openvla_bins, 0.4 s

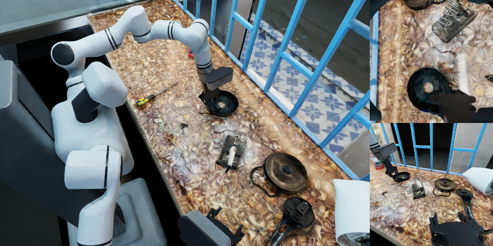R 113 253 581, 53 -12 84, 76 51 -41, 62. L 113 -85 947, 23 59 78, -89 46 -9, 24. Camera 754, 0 -60 -80

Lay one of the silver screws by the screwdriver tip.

128 128 128 128 128 128 255 89 141 118 132 142 167 95
